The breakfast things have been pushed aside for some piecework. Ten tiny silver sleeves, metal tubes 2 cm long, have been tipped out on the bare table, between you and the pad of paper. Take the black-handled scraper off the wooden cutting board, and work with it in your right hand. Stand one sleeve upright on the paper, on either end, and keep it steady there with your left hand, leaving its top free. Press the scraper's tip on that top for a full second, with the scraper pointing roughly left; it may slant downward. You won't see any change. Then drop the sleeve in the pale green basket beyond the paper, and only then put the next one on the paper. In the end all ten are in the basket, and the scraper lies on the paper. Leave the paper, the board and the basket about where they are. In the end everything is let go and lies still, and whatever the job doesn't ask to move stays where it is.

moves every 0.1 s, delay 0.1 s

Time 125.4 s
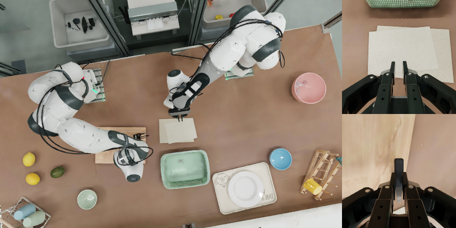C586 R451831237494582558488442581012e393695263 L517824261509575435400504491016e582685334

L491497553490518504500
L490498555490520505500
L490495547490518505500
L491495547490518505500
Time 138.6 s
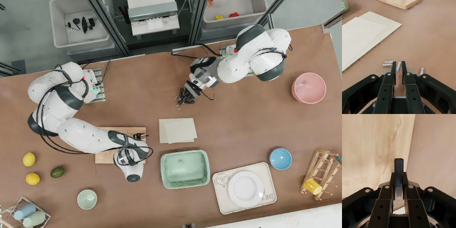C586 R451831237494582558488442581012e393695263 L516838287435551443436503577012e588689316

L503501501
L502501501
hold
hold
hold
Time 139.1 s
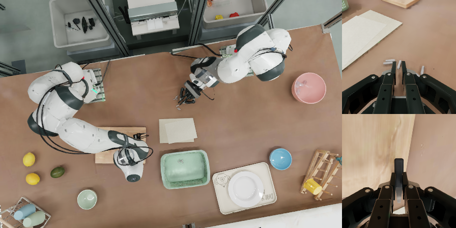C586 R451831237494582558488442581012e393695263 L517838287435551443436503576012e588689316

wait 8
L496502496
L493504493501499501500
L493504494
L493504495
L494505497
L494506498
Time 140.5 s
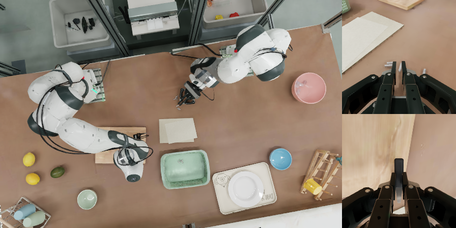C586 R451831237494582558488442581012e393695263 L516838286435550443435503576012e588689316

L495506498
L495506498
L495506499
L496506500
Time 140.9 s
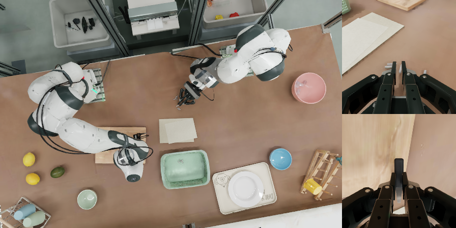C586 R451831237494582558488442581012e393695263 L515838286435550442435503576012e588690316

L498507501
L499506501
L500504501
hold
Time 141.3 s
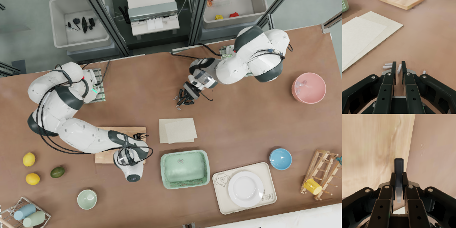C586 R451831237494582558488442581012e393695263 L515839286435550443435502576012e587691315

hold
hold
L501498499
L501498499
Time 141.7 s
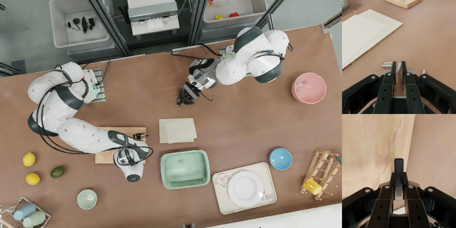C586 R451831237494582558488442581012e393695263 L515840286435551443435502576012e587691315

L501498499
L501498499
L501498499
L501498499
L501498499
L501498499
L501498499
L501498499
L501498499
L501498499
L501498499
L501498500
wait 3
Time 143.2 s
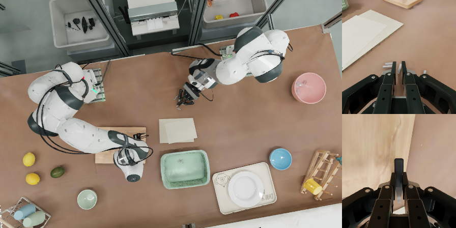C586 R451831237494582558488442581012e393695263 L515839286436551443435502576012e587691315

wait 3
L499501499500498501500
L497503497500497502500
L495504495501495502500e504510481
L494504494501495503500e506512476
L494507495500496502500
L495513495499497500500
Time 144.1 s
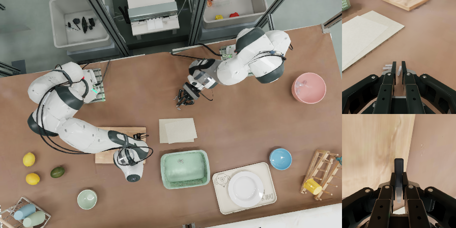C586 R451831237494582558488442581012e393695263 L514838284436550442432498573012e589691313

L495516498e503522466
L493516501e504523464
L493514500497501498500
L494512498496502496500
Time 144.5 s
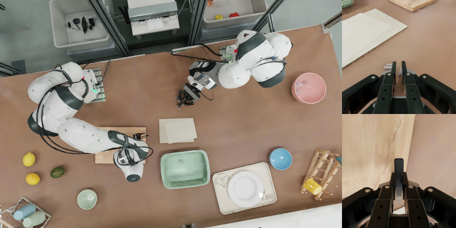C586 R451831237494582558488442581012e393695263 L515840284437550441429494570012e590693309

L493510499494503495500
L490508500494505495500
L489506500493505495500
L492507501493505494500
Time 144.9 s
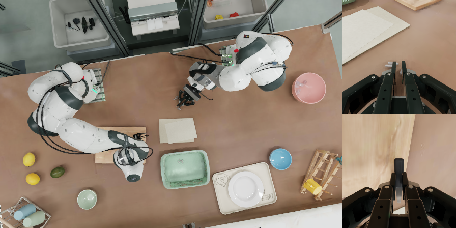C586 R451831237494582558488442581012e393695263 L514840284437550440428492569012e591695306

L496507500493505494500
L499506500493506493500
L501504500493506492500
L501501499493506492500
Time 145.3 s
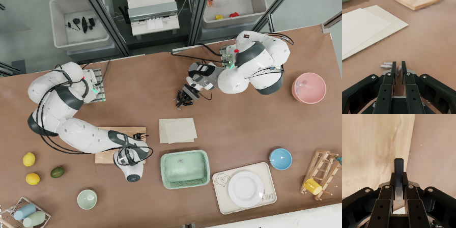C586 R451831237494582558488442581012e393695263 L513842284437550440428492569012e590697303

L501499500494506493500
L501499501494505494500
L501499501496504495500
L501499501497503496500
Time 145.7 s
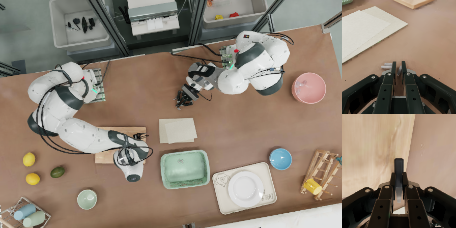C586 R451831237494582558488442581012e393695263 L513842284437550440429497571012e591697303

L501499501498502498500
hold
hold
L501501501
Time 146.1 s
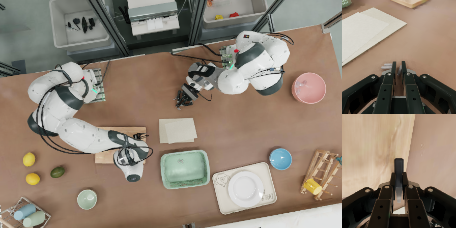C586 R451831237494582558488442581012e393695263 L513842284437550440431500572012e591697303

L501502501
L501502501500500500488
L501502501500500500488e505504493
L501502501500500500490e505504493
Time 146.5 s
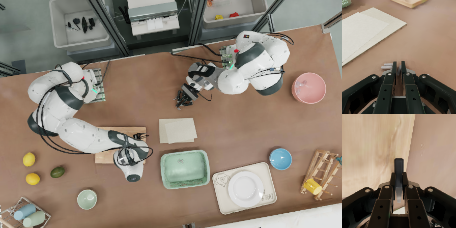C586 R451831237494582558488442581012e393695263 L513842284437550440431500572004e591697303

L501502501
L501502501
L500502501
L500502501
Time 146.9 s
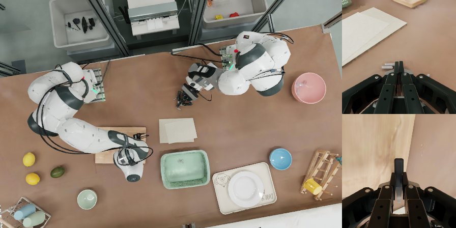C586 R451831237494582558488442581012e393695263 L513842284438550440431500572004e591698302

L500502501
L500502501
L500502501
L500502501
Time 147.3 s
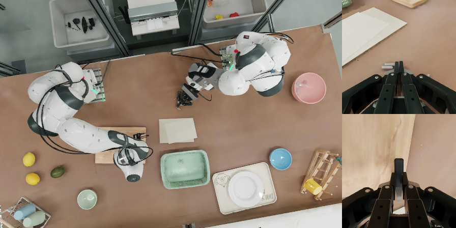C586 R451831237494582558488442581012e393695263 L513842284438550440430500572004e592698301

L500502501
L500502501
L500502501
L500502501
L500502501
L500502501
L500502501
L500494501503497498497
L500487500505494496497
L500482499509488492497
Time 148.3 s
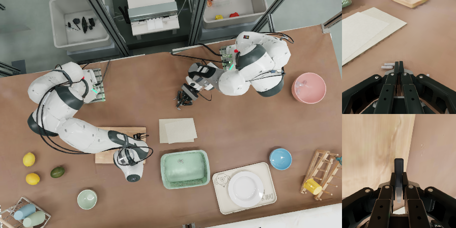C586 R451831237494582558488442581012e393695263 L513842284438550439430500571004e592698302

L500478497512484489497e515474527
L498474494513481489497e515473529
L497472490513480490497
L498474487514479491497
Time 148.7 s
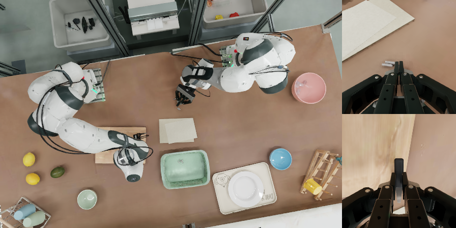C586 R451831237494582558488442581012e393695263 L513839284458566438418500557004e596693305

L496476487515479492497
L494476489516479494497
L492475489516479496497
L491475489516479497497
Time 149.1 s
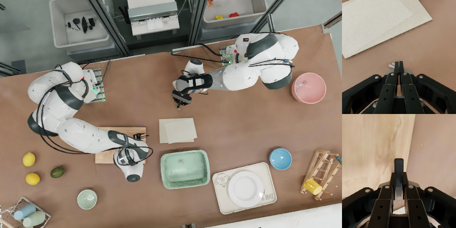C586 R451831237494582558488442581012e393695263 L514836281479580444407502537004e598690308

L490475489515479498497
L489476489515479499497
L488477489515478501497
L487479488515478502497
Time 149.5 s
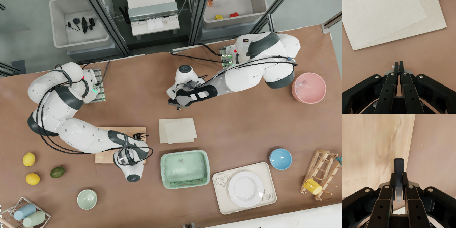C586 R451831237494582558488442581012e393695263 L514833278494589454402503518004e599690309

L487482487515477502497
L487485486514476503497
L485489486515476503497
L483492487515475504497
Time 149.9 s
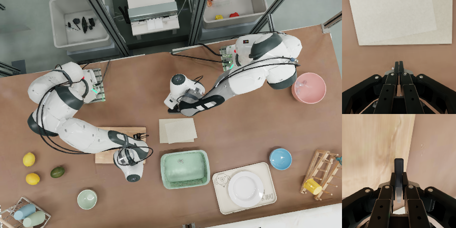C586 R451831237494582558488442581012e393695263 L514829273504595468400501493004e602691306

L482494487516475505497
L481495487515475506497
L481495486515474506497e501517480
L481496485514474507497
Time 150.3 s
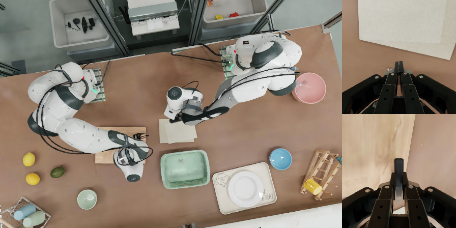C586 R451831237494582558488442581012e393695263 L513829269506599484405501469004e604695300

L480496483513473507497
L481496482512472507497
L481496482511471508497
L481496483510471508497
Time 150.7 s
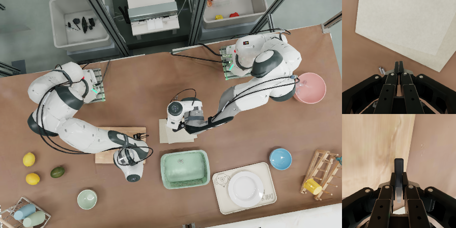C586 R451831237494582558488442581012e393695263 L510829263502600498415501447004e606699295

L480496483510470509497
L479496482509470510497
L478496481509470511497
L478496481508470512497
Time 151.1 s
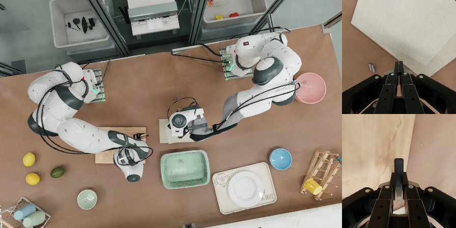C586 R451831237494582558488442581012e393695263 L509830258495600507432501427004e609703291

L478496481507470513497e503506495
L478496481506470513497e502504497
L479496481506470513497
L479495482505470513497
